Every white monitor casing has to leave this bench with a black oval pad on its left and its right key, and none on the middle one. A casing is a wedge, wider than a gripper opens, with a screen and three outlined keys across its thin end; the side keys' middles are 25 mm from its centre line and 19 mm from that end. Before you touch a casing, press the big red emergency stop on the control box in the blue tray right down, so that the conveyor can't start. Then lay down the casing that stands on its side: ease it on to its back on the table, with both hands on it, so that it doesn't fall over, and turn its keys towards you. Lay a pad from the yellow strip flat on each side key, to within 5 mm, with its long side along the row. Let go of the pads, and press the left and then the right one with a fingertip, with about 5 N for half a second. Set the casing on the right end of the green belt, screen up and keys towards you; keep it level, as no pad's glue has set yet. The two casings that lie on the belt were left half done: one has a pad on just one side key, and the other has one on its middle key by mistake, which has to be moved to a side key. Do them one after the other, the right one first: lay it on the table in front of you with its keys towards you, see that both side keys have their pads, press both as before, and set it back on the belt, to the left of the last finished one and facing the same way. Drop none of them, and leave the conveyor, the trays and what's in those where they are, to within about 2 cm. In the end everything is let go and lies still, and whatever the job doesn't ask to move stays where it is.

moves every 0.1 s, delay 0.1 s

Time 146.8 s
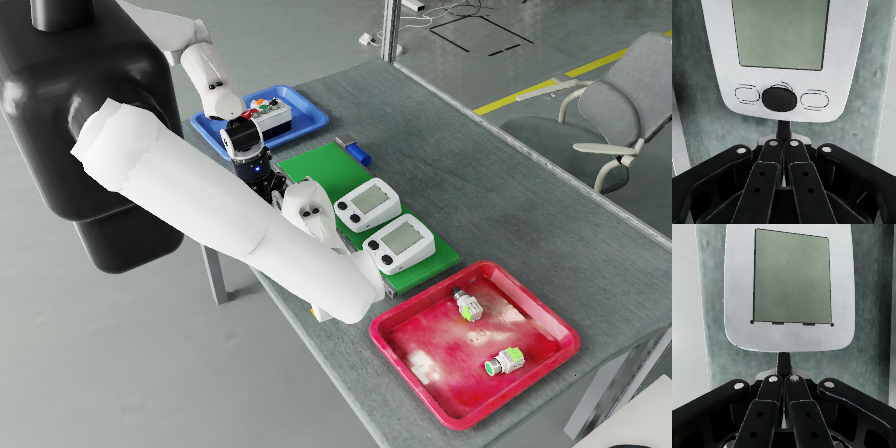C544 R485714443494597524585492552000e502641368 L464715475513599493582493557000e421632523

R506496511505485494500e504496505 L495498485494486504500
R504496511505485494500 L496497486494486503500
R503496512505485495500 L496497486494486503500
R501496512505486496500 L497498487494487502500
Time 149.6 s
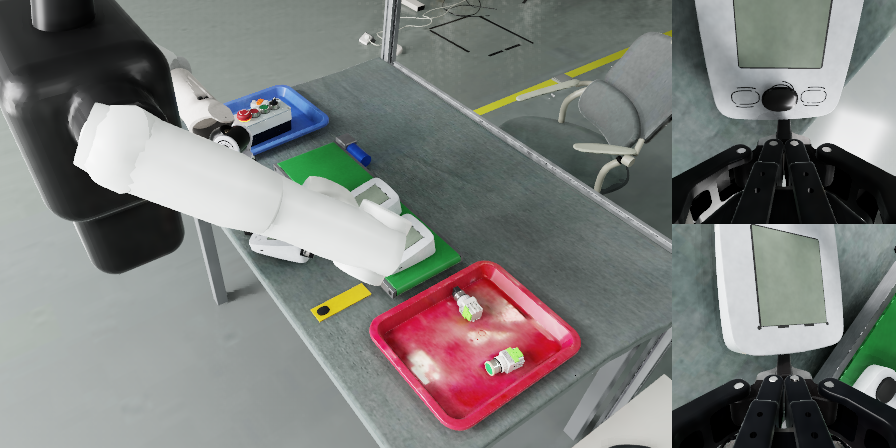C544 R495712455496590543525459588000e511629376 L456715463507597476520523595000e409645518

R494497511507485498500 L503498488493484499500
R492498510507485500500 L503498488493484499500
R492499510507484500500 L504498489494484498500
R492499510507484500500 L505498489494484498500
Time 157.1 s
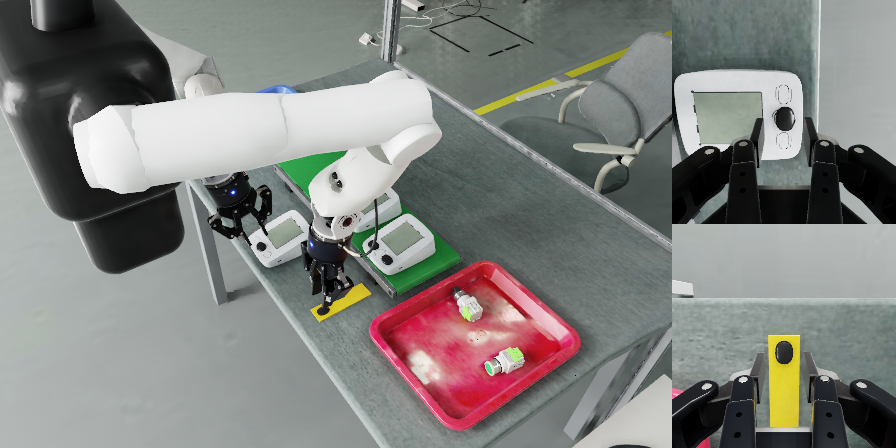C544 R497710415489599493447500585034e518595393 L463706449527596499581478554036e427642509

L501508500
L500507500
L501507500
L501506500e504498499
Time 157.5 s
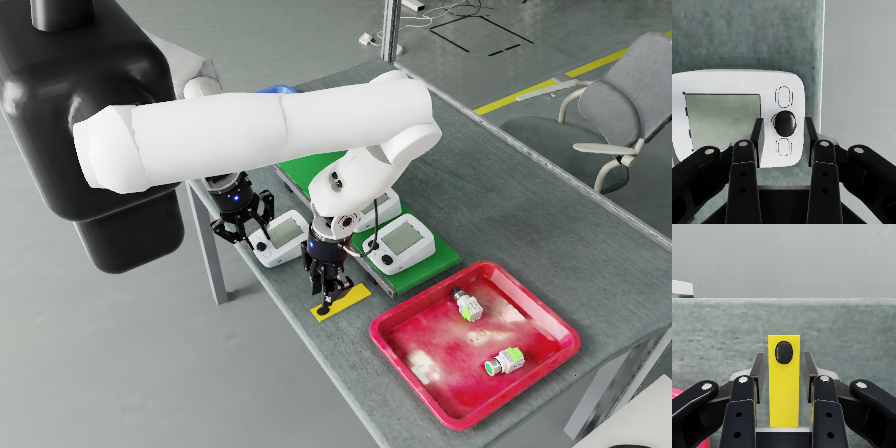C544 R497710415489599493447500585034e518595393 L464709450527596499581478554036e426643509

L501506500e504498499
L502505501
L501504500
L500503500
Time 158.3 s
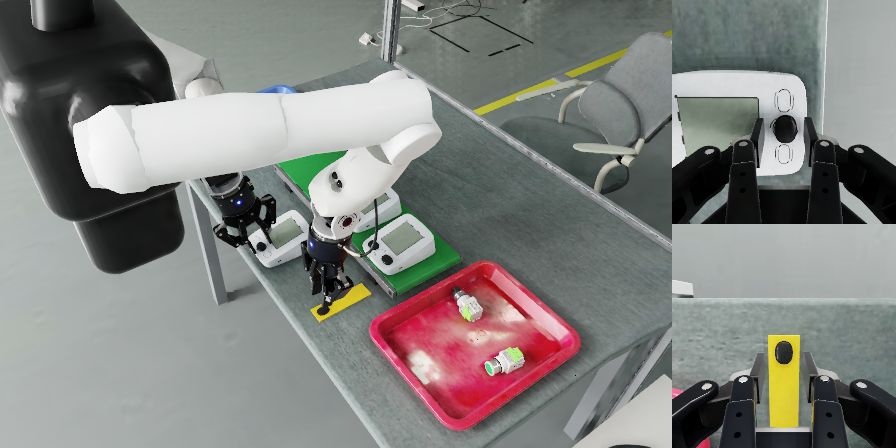C544 R497710415489599493447500585034e518595393 L464712450527596499581478554036e427643508

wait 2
L500501500500499500475
L500500500500499500475
L500500500500500500485
hold
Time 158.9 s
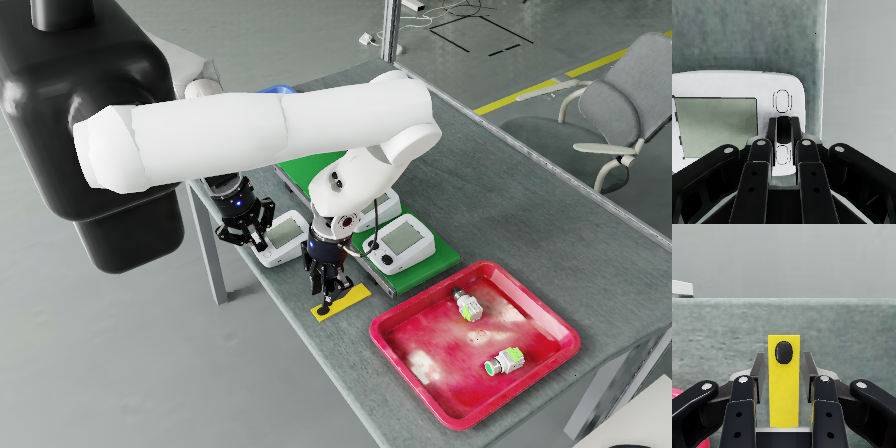C544 R497710415489599493447500585034e518595393 L464712450526596499581478554014e427643508

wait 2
L497494503500500500507
L494488506
L495492509
L497497508
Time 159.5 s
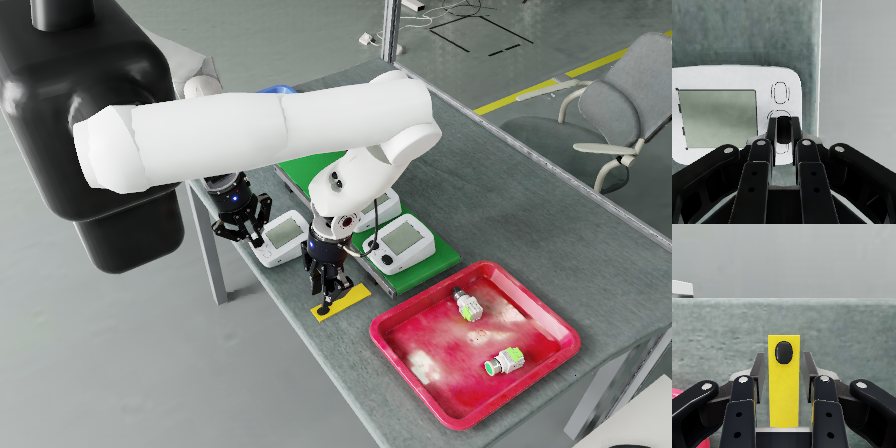C544 R497710415489599493447500585034e518595393 L462710451526596499581478554015e426643510

L497499507
L497500507
L497500508
L497500507
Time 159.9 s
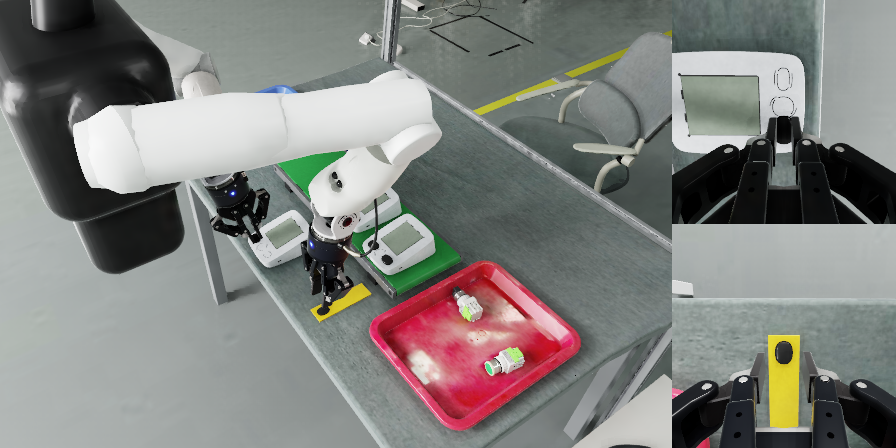C544 R497710415489599493447500585034e518595393 L461709454526596499581478554015e425642512

L498500504
L499500502
hold
hold
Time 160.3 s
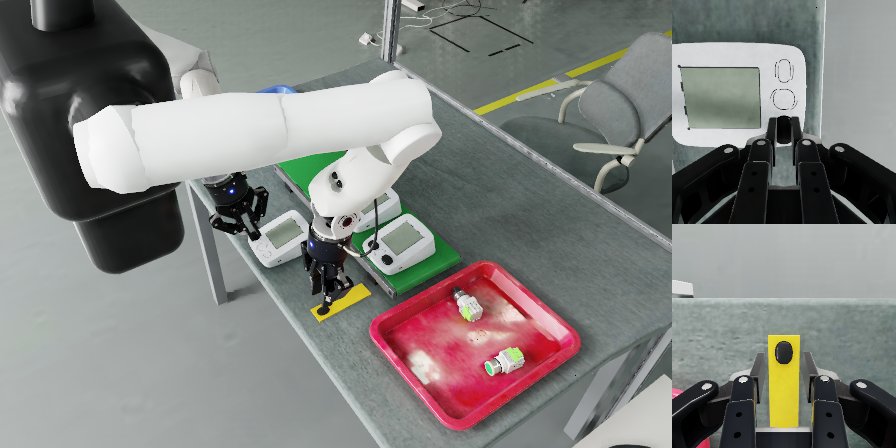C544 R497710415489599493447500585034e518595393 L461709455526596499581478554015e424641513

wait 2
L501503501
L502506501
L501506501
L500504499
L500504499
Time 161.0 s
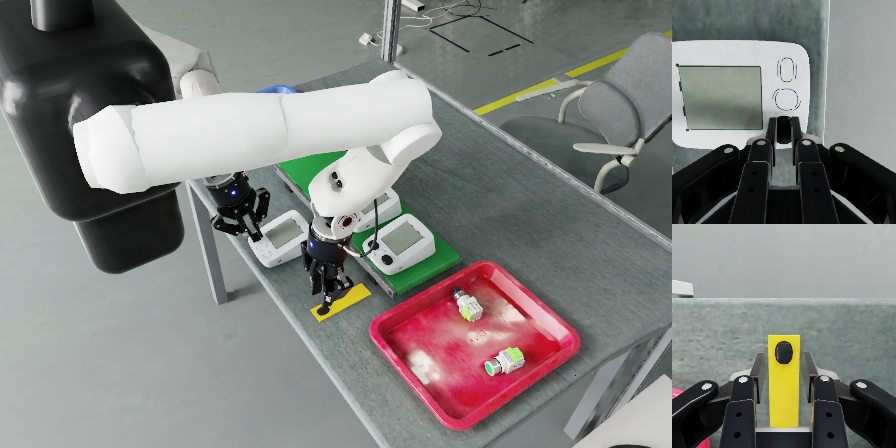C544 R497710415489599493447500585034e518595393 L461711456527596499581478554015e424641513

L500502499
hold
hold
hold
L500501499500500500516
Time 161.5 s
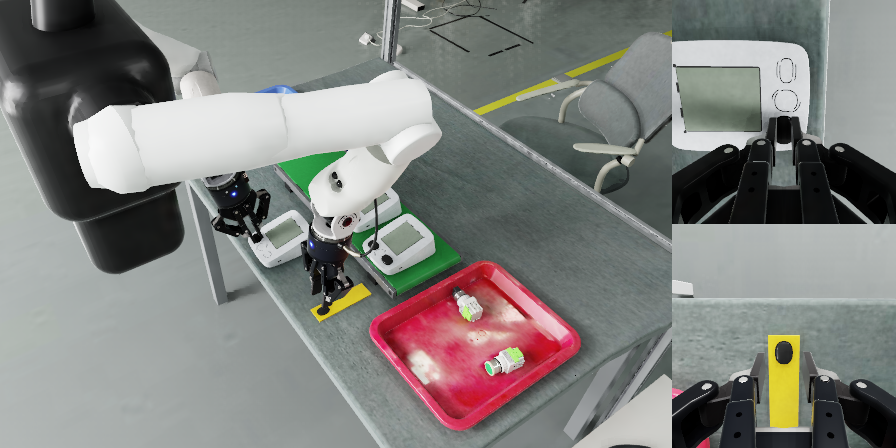C544 R497710415489599493447500585034e518595393 L461711455527596499581478554015e424642513

L500501500500500500516
L500500500500500500510
hold
hold
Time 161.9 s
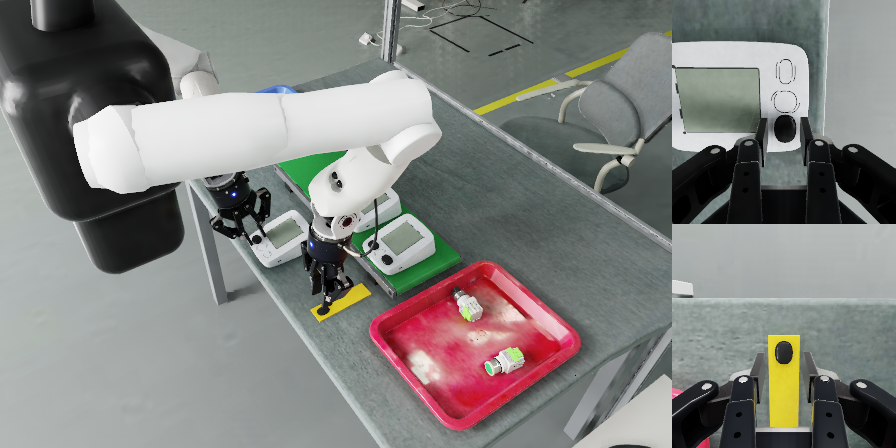C544 R497710415489599493447500585034e518595393 L461711455527596499581478554029e423642513

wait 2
R500505500 L500498500494502496500
R500510500 L500496499488503492500
R500513500 L497497503487503492500
R499514499 L497497502486504492500
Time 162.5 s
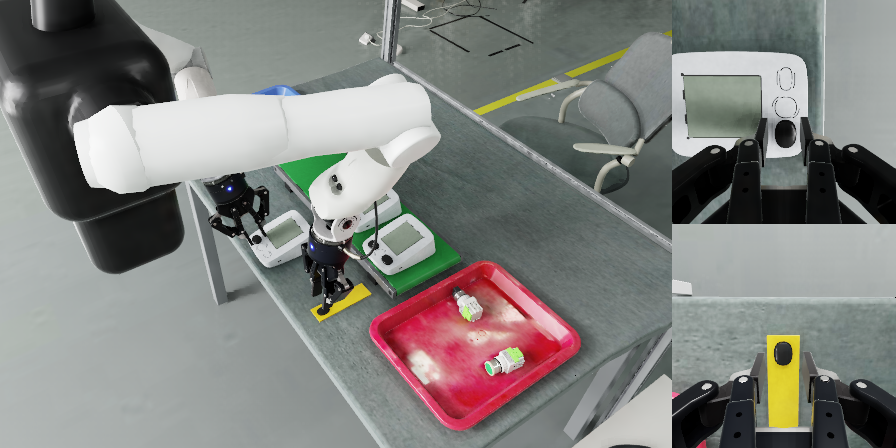C544 R497713415489599493447500585034e518597393 L462710454534593486581478554029e419641517

R499509499 L498498503492502496500
R499506499e498504506 L498498504492501496500
R501506500e498503506 L500495499487503492500
R501506500 L497497504486503491470
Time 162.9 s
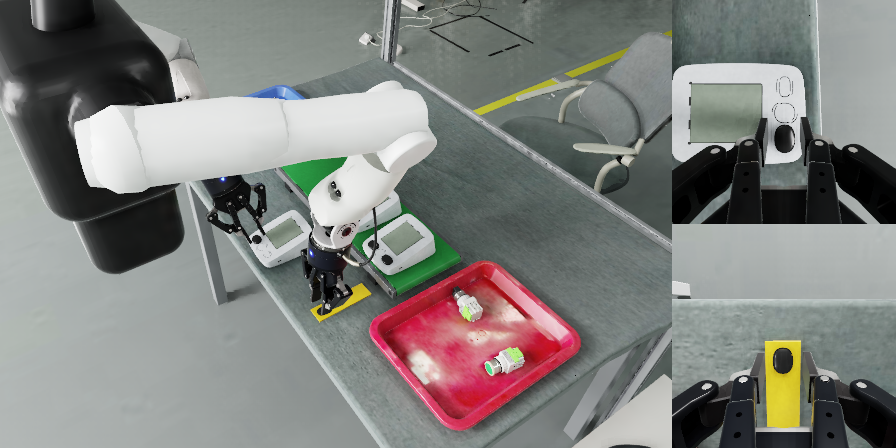C544 R497716415488599493447500585034e517600395 L461708453542585469582479553029e411639523

R500505499 L497498504486504491470
R500505499 L496499506487504492483
R501505500 L496499505486503492500
R500504500 L496500505486503492500
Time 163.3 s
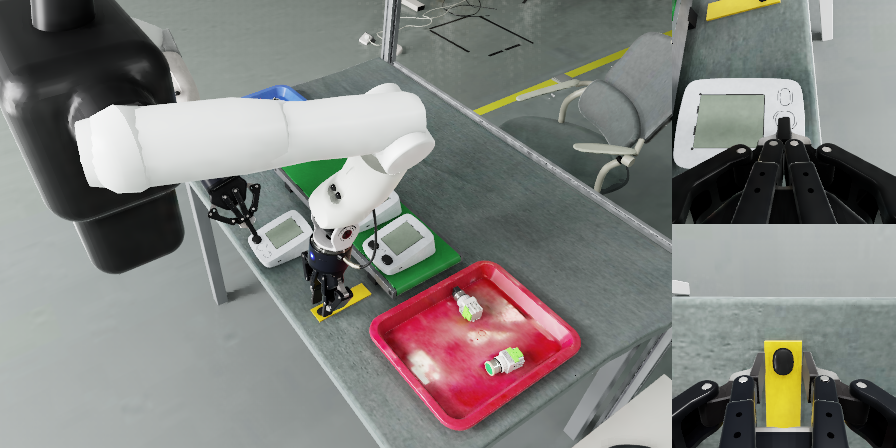C544 R497718415489599493447500585034e517601395 L461706453551569448583479552000e402637527

R499503499 L496500506486504492500
R500503499 L497500506487504492500
R501503500 L497500506487503492500e486506498
L498501504493501496500e490505498
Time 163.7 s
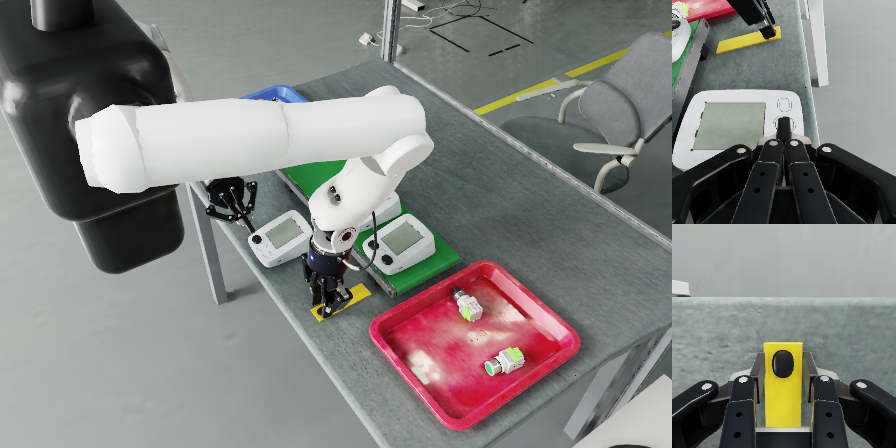C544 R497719415489599493447500585034e517602396 L460704455554549432583479551000e397637529

L498503503
hold
hold
hold
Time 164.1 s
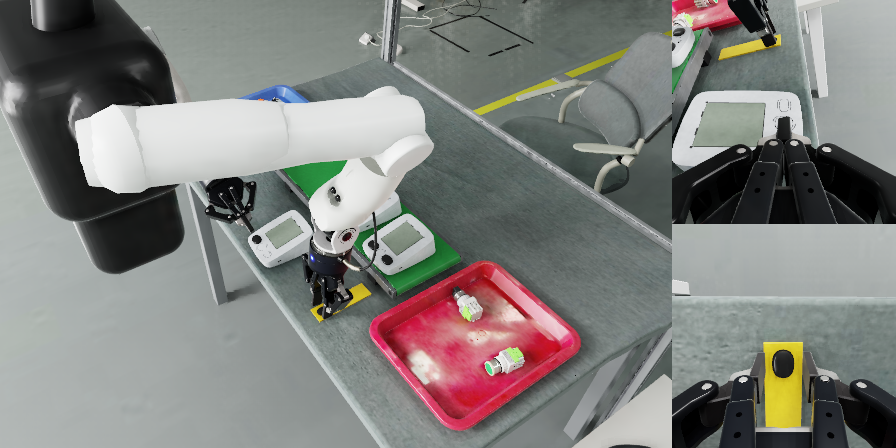C544 R497719415489599493447500585034e516602396 L459705455555545430583479552000e395638528

R500500500499500500477
R500500500499500500477
R500500500500500500486
hold
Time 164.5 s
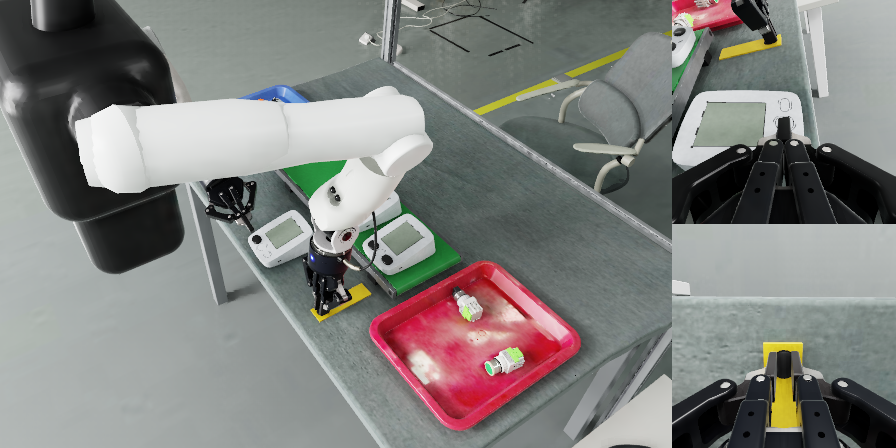C544 R497719415489599492447500585015e517602396 L459705456555545430583479552000e395638528

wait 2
R500490500501507500500
R500480500502515499500
R501476502503518499500
R500477503504517499500
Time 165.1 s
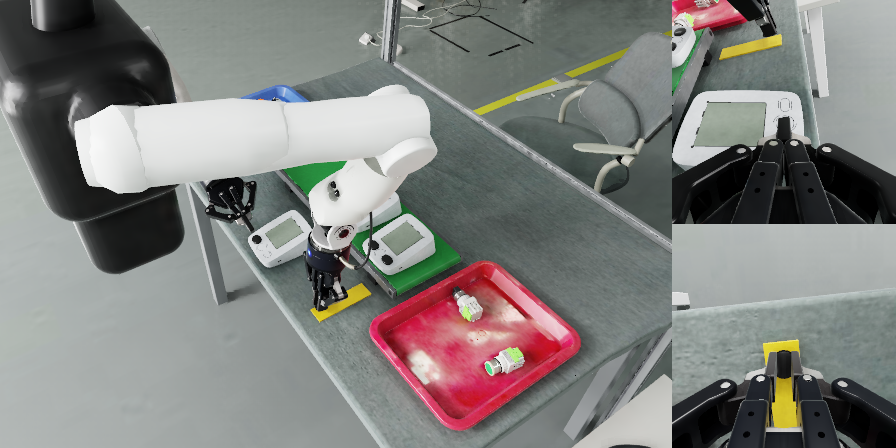C544 R497714415488599496459499591015e518599392 L459705456555545430583479552000e395638528

R496482507504517499500
R492487511503518500500e501493494
R486493514503518500500e500500502
R484497517503517499500
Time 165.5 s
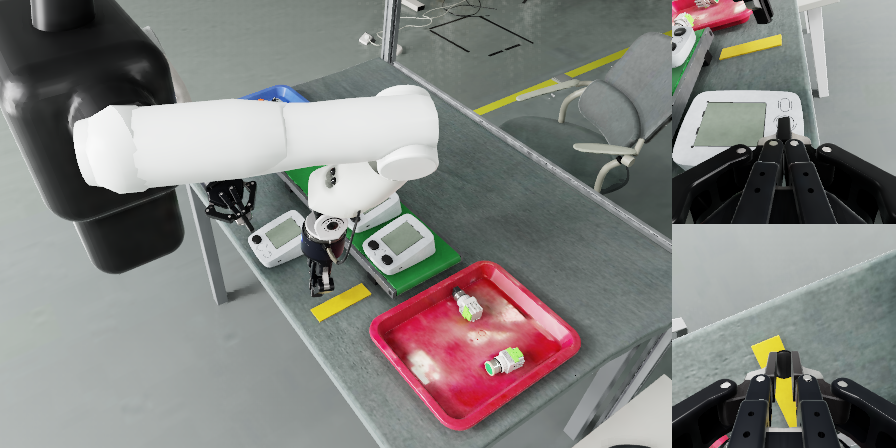C544 R495708418489599504486495599015e519596386 L459705456555545430583479552000e395638528

R480499519503516500500
R479499518503516500500
R478499518503517500500
R478499518503517501500
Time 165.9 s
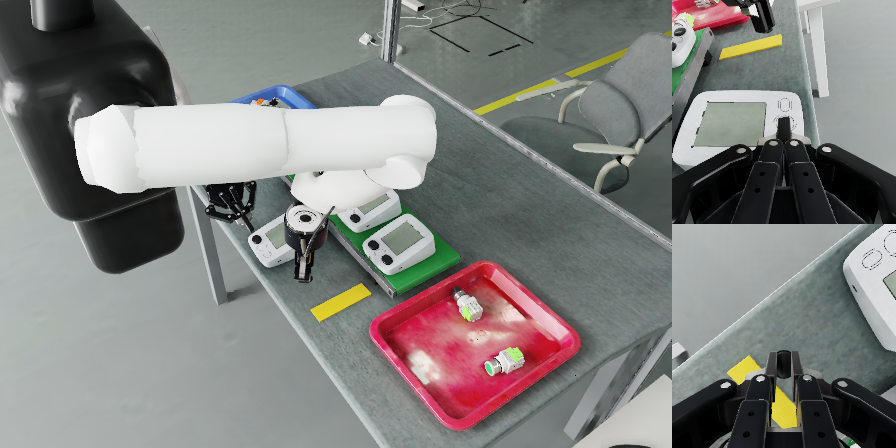C544 R489707425494599511512490599015e519600387 L459705456555545430583479552000e395638528

R478499517503516501500
R479499517503516500500
R478500518503517500500
R477500518503517501500e493525504
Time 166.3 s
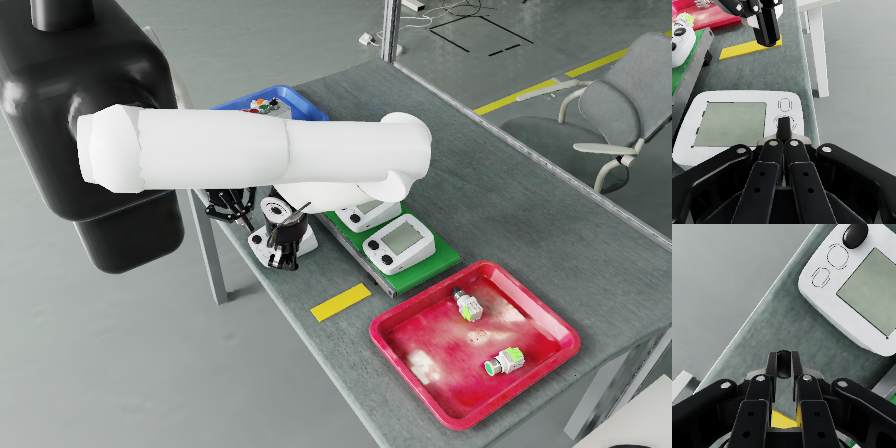C544 R482706432499599517537485592015e517607389 L459705456555545430583479552000e395638528

R477500517503516501500e492526504
R477500516503517501500
R476499517503516501500
R477499516503515501500
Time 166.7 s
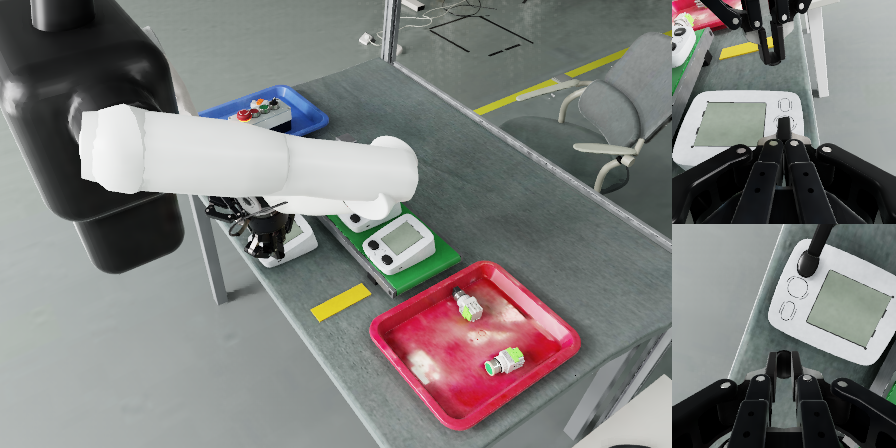C544 R475705439505598521560480578015e514617392 L459705456555545430583479552000e395638528

R484500510502509501500
R487502509502508501500
R490503510502511500500
R489504509502510501500
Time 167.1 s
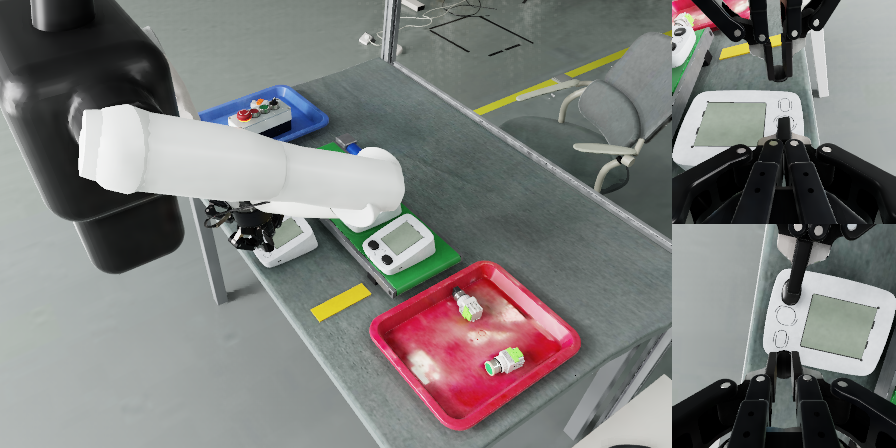C544 R470706443509597524572478565015e510624395 L459705456555545430583479552000e395638528

R493506506502508501500
R497507504501506500500
R499507502501506500500
R499507503501506500500
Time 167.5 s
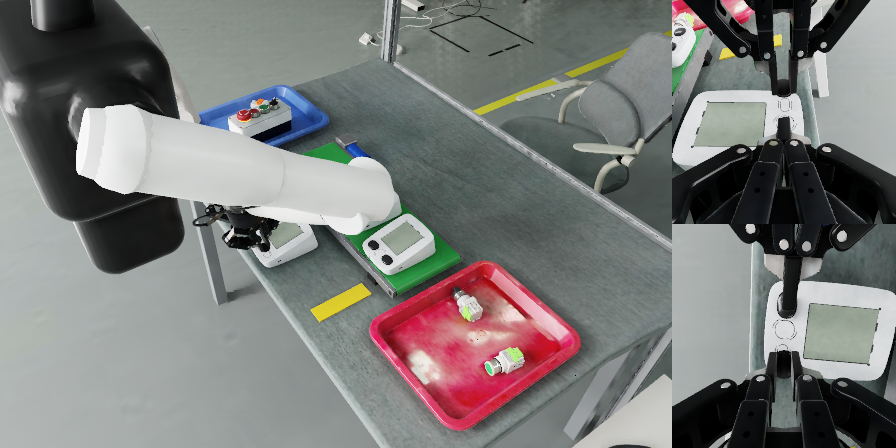C544 R468708445511596524580476556015e507629396 L459705456555545430583479552000e395638528

R499507502501505500500
R499506502501504500500
R499503501
hold
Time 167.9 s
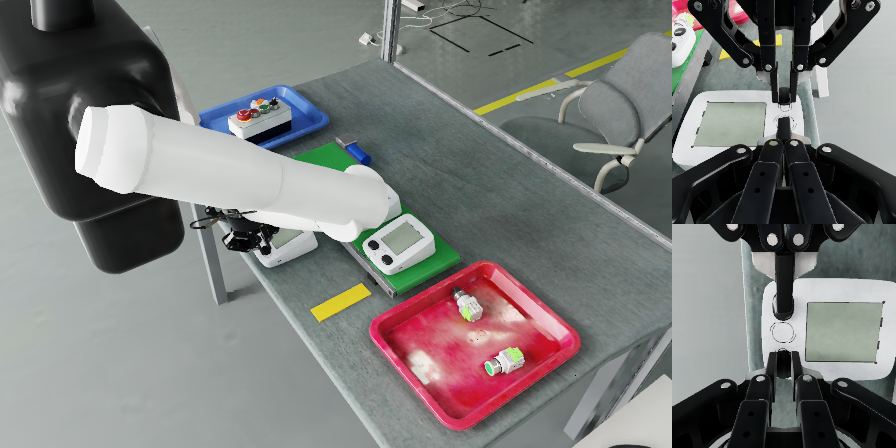C544 R468711445513596524583476550015e506631396 L459705456555545430583479552000e395638528

hold
hold
hold
hold
hold
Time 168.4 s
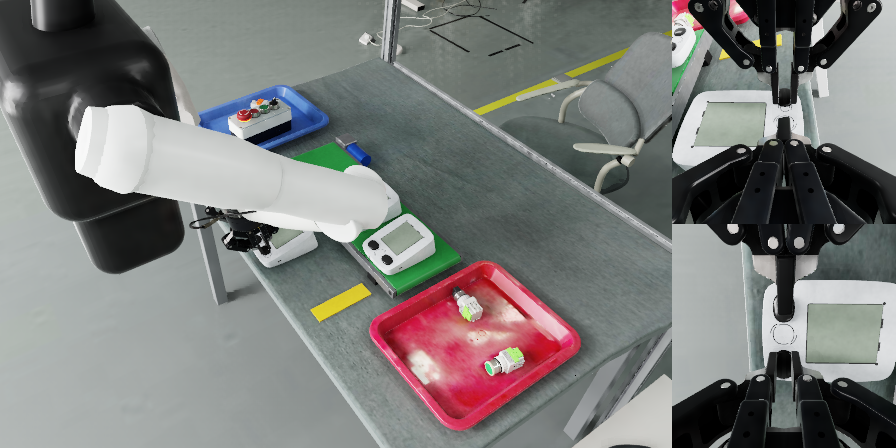C544 R468711445513596525583476550015e506632396 L459705456555545430583479552000e395638528

hold
R501503500
R503506500
R502505500
R501504499
R501504499
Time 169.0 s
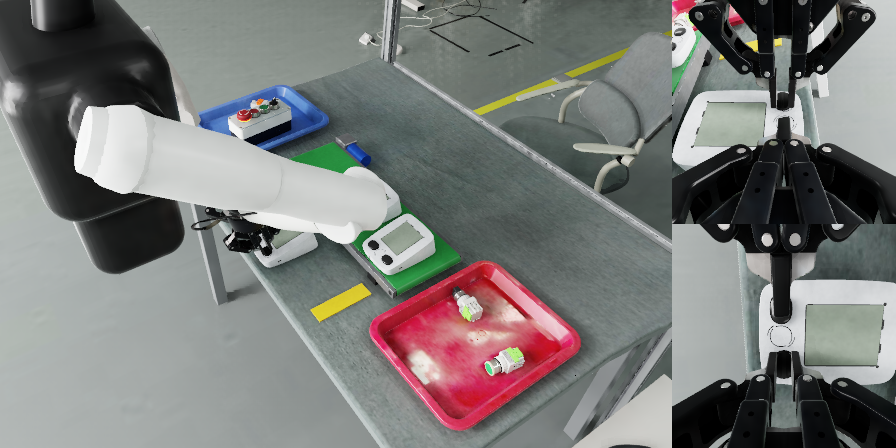C544 R469712446513596525583475549015e505632396 L459705456555545430583479552000e395638528

R500503499
hold
hold
hold
R500500499500500500516
